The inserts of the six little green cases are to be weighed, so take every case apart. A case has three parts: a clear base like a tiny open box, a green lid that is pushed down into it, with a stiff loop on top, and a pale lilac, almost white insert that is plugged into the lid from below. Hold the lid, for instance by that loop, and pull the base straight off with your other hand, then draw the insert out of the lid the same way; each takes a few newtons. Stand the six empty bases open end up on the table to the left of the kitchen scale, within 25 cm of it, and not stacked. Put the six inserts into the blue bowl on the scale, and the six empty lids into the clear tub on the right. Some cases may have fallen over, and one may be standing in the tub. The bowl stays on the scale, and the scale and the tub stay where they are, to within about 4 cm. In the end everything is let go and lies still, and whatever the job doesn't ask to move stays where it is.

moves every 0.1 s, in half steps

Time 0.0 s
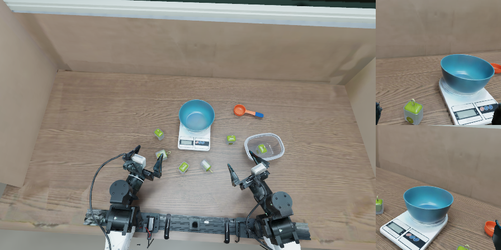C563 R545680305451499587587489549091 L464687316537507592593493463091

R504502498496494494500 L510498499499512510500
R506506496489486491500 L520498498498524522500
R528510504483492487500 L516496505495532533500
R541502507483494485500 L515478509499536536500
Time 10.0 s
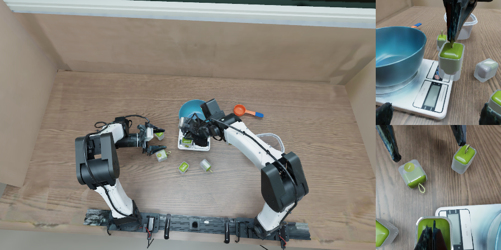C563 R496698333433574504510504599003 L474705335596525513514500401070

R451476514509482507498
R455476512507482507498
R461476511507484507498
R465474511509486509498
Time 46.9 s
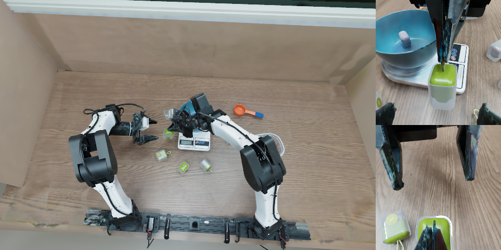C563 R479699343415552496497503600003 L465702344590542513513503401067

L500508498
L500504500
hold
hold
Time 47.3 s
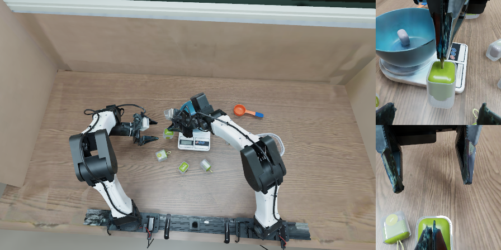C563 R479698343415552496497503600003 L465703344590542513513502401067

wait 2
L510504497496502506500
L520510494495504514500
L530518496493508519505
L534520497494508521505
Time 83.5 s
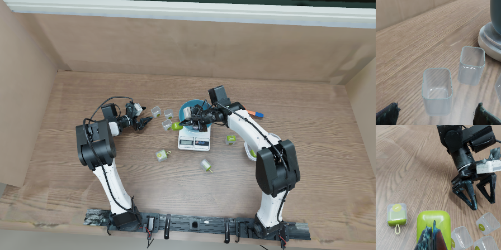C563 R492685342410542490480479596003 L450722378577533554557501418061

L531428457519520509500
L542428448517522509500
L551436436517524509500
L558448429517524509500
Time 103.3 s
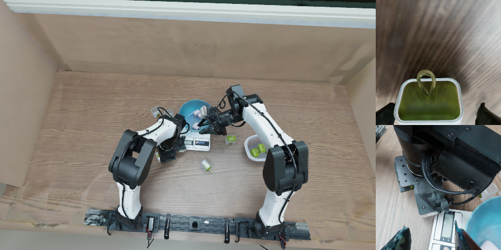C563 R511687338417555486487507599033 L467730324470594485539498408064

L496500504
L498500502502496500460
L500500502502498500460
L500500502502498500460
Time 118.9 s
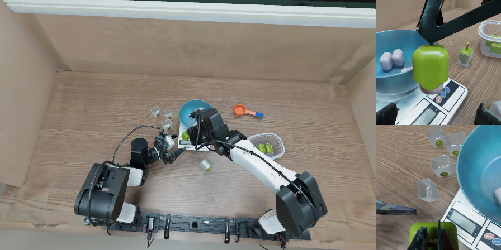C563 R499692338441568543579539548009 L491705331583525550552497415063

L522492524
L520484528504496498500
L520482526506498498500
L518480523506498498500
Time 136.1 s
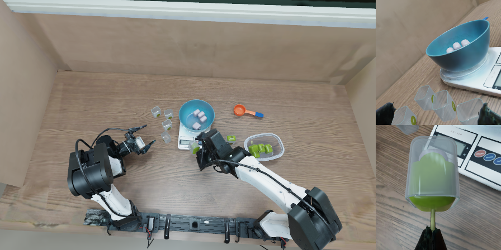C563 R508704317454584529586535536003 L458704342579510561551545427068

R440426553460536527499
R440426553460536525499
R440426551458536525499
R440430551458536525499
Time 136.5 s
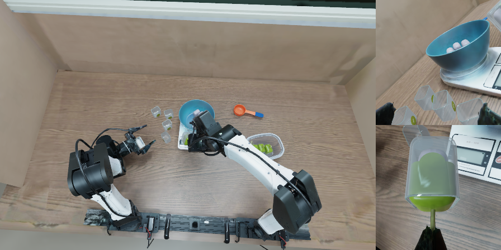C563 R499696325451585517587548512003 L458703342579510561551545427068

R440434549458534525499
R437444545458534523499
R437452541458532523499
R437462539458532521499
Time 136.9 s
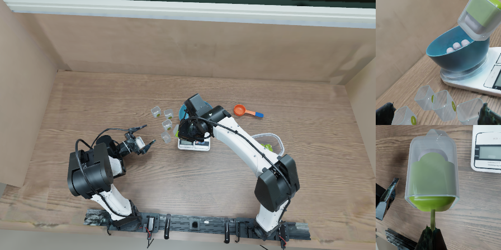C563 R491690331446584507583555490003 L458703342579510561551545427068

R439470539456532522498
R439480541458532521499
R441488543457532519499
R443496541457532518499
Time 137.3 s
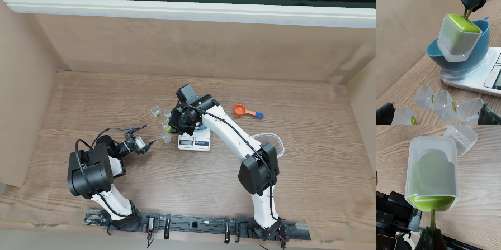C563 R480690338439579497574556464003 L458703342579510561551545427068

R447500536459530517498
R462498527467524515499
R470496523473520512498
R474494522477518510499
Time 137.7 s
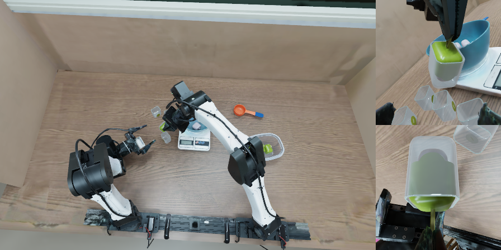C563 R473693343434575492567553447003 L458703342579510561551545427068

R478494522481516510499
R482496520483514507499
R485496517486512505498
R489492515490508505498
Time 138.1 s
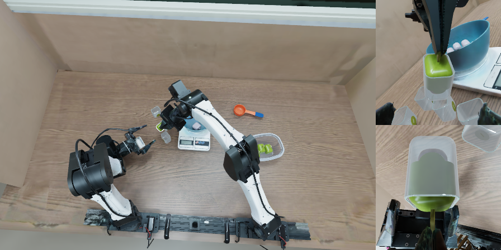C563 R470695345432572490562550440003 L458703342579510561551545427068

R493494511490508505498
R493496511490508505498
R493500511490508503498
R493500513492506503498
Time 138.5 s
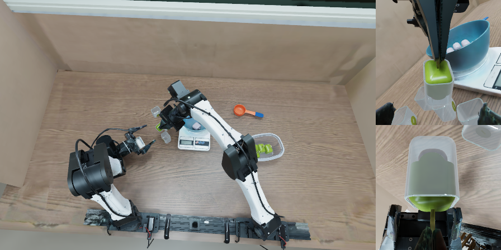C563 R469696345431572488561548437003 L458703342579510561551545427068

R495496510494506502498
R499492508496504502498
R498488506
R498488506
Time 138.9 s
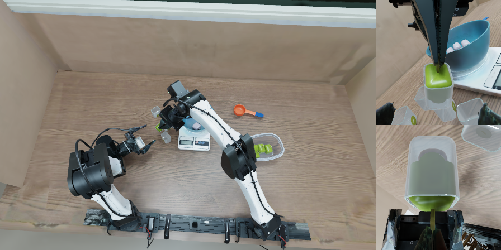C563 R468697345431571488560547435003 L458703342579510561551545427068

R501488508
R501488508
R500490506
R502496504
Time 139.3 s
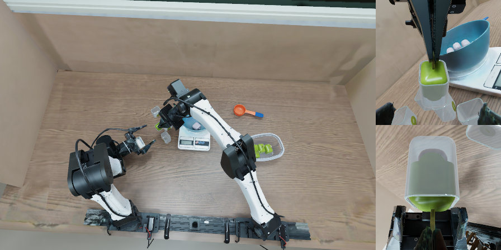C563 R468696346430571488559548435003 L458703342579510561551545427068

hold
hold
hold
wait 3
L505514512494490502511
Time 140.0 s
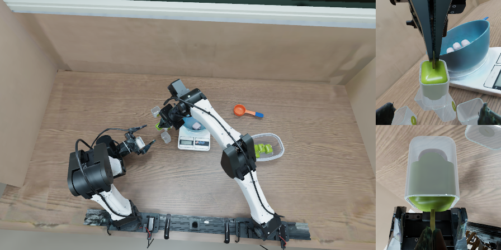C563 R468696346430571488559547434003 L458704343579510561551545427071

L512530521488480503511
L518532529488476505507
L521534530488474505500
L522532528488476503500
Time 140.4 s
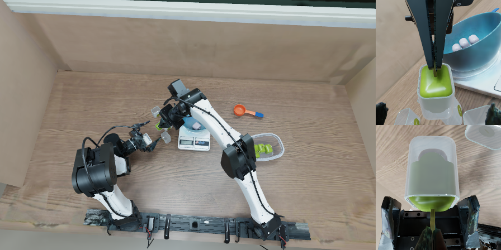C563 R468696346430571488559547434003 L463704347573513567554548431080

L524532524488478503500
L516526523490482501500
L506518524494486500500
L497516516494490498500
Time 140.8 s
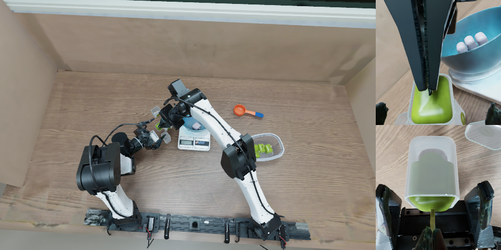C563 R468696346430571488559547434003 L467705350569515571557549434080

L495516512494492498500
L496516506494494498494
L498516504494496498494
L498514504496498496492
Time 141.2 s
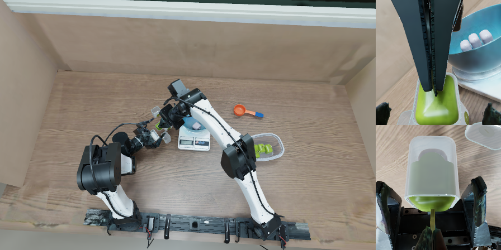C563 R468696346430571488559547434003 L466705351567516573559549436074

L498514502496500496495
L500514502494500496494
L500506502
L500502502498500500460
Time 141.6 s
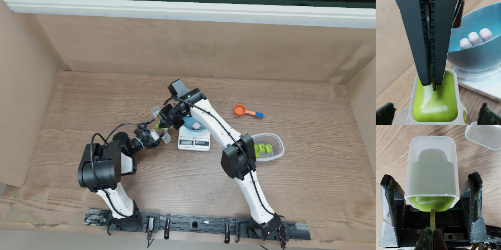C563 R468696346430571488559547434003 L466707352567516573559547435057

L500504500498500500460
L500502498500500500460
L500502500500500500467
L500502500500500500468
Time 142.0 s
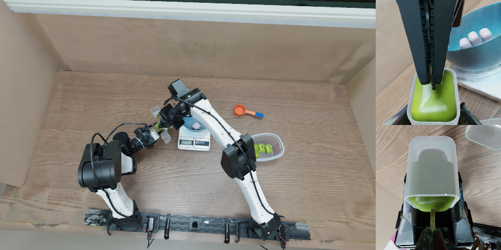C563 R468696346430571488559547434003 L466707352567516572560546434034

L500502500500500502468
R496476498502498506498 L496508500498498502490
R494454495507498509498 L492516501496496500490
R494452495507498509498 L492516503496496500490
R491442485505496512498 L486522503494492500490
R486430477505494514498 L478526506492488501490
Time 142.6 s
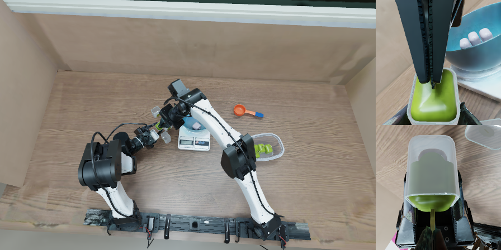C563 R468696346430571488558547433003 L466707352567516572559547435034

R486430477507492513498 L478524506492488501490
R492422473507494513498 L480526506492490503490
R498414472507494513498 L478528506492492503490
R501410468505494514498 L476528506494492502490
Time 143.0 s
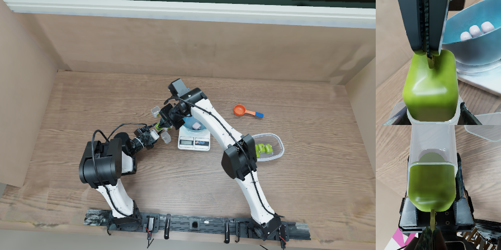C563 R468692345429569487558547433003 L465710352565518573561544434034

R502420472507496511498 L480514504
R502440476504496506498 L480508502
R504460474 L480504498
R504466478 L480504496
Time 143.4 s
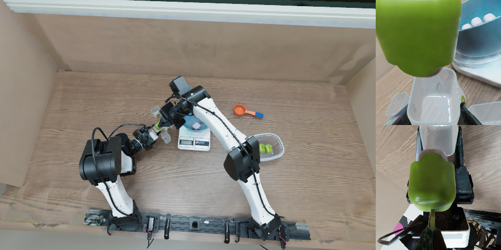C563 R469687343428568487557548434003 L463713353564519575563543435034

R502462480504498504498 L481506491
R504462480 L487504491
R502468480 L493502491
R503474482 L495498490
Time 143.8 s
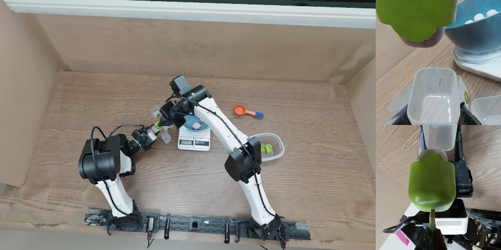C563 R469685343427568488557549434003 L462713353563519575563544436034

R501480482 L495498490
R501480482 L495498492
R501480482 L497498492
R501480486 L497498492
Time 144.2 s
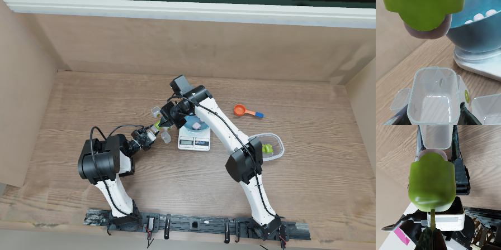C563 R470684342427568488557549434003 L461713352564519575562545436034

R499484490 L499500492
R496494494 L500500494
R496502496 L502500496
R496504496
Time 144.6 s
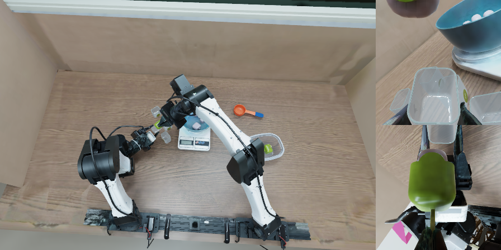C563 R470682341427567488557550435003 L461713352564519574562545435034

R498504500
R500504500
R500504502
R500504502
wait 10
L493502515496500496490
L488506529490502495490
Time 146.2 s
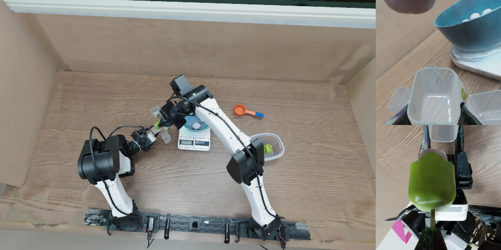C563 R470682340427567488557550435003 L461715352564521574562543434033

R511506507494502504498 L481514544479504488490
R521508516491504509498 L480516550475508484490
R532518520483504517498 L482520550470512478490
R544520527478504526498 L488524545468516477490
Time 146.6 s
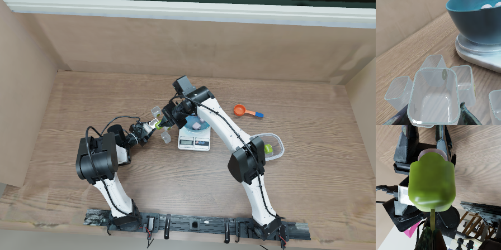C563 R472686343423562485554550432003 L457718359567528569563527427033

R548520520471502532498 L486536545464514475490
R541512513465500537498 L486542545464512475490
R539512513465500541498 L489552533470508480490
R542522519465500541498 L492556521477506484490
